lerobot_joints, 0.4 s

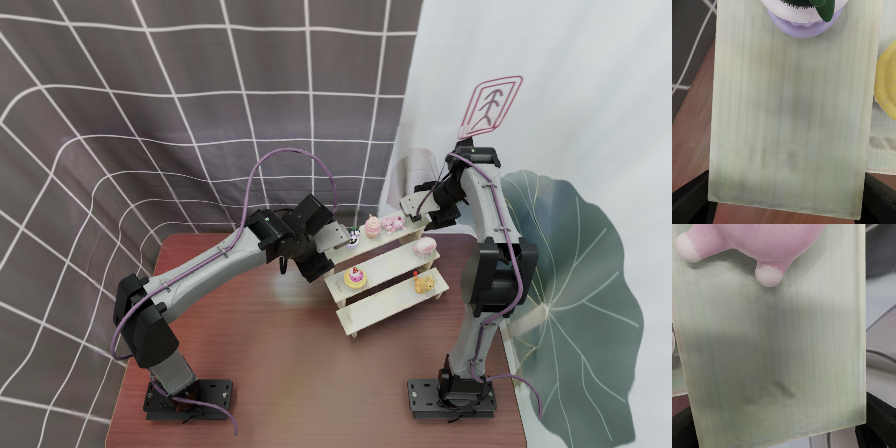R joints -2 114 110 -80 -20 -112, 399 -263 206, 10 34 -94, 92 33 22, 66. L joints -49 101 92 -58 -1 14, 278 0 214, 27 -29 -92, -87 -48 -11, 67. Camera -122 -48 994, 53 1 -85, 0 -100 -1
{"right_j1.pos": -1.8, "right_j2.pos": 113.9, "right_j3.pos": 109.6, "right_j4.pos": -80.3, "right_j5.pos": -19.9, "right_j6.pos": -112.0, "right_grip.pos": 74, "left_j1.pos": -48.5, "left_j2.pos": 100.6, "left_j3.pos": 92.3, "left_j4.pos": -58.4, "left_j5.pos": -0.9, "left_j6.pos": 13.9, "left_grip.pos": 75}

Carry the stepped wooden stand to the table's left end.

{"right_j1.pos": 7.9, "right_j2.pos": 107.7, "right_j3.pos": 104.5, "right_j4.pos": -76.4, "right_j5.pos": -17.9, "right_j6.pos": -96.7, "right_grip.pos": 29, "left_j1.pos": -38.4, "left_j2.pos": 90.1, "left_j3.pos": 83.3, "left_j4.pos": -59.6, "left_j5.pos": 5.2, "left_j6.pos": 27.8, "left_grip.pos": 28}
